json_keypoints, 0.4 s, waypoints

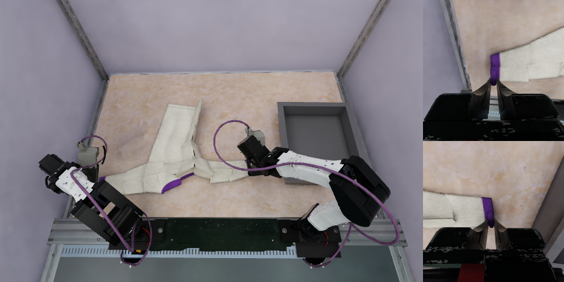R 228 -125 28, 51 7 -86, 15 -99 0, 12. L 149 468 52, 45 6 -89, -1 -100 -8, 12. Camera -173 7 947, 50 3 -87, 1 -100 -3
{"right": {"points": [166.9, -133.4, 130.5, 225.8, -108.5, 27.6, 230.6, -140.6, 27.7]}, "left": {"points": [95.6, 460.3, 158.8, 149.2, 452.3, 50.5, 149.5, 483.8, 52.9]}}

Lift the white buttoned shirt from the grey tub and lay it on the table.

{"right": {"points": [170.3, -134.8, 151.0, 230.6, -117.2, 48.2, 233.5, -137.0, 48.5]}, "left": {"points": [99.3, 459.8, 179.8, 154.6, 456.8, 72.8, 154.8, 476.7, 74.2]}}
